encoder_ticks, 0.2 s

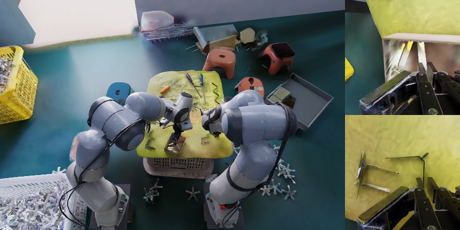R joints 22 5 -23 -158 8 158 149, 367 -319 27, -8 3 -100, 37 -93 -5, 13. L joints -44 25 -1 -119 -10 121 76, 313 -53 45, -38 17 -91, 83 -37 -41, 10. Camera -190 -26 1188, 52 -1 -85, -2 -100 0
2300,2105,1783,252,2140,3841,3749,13,1550,2333,2034,689,1934,3427,2913,10

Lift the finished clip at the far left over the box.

2301,2104,1783,252,2140,3836,3751,14,1550,2331,2034,688,1934,3421,2914,0
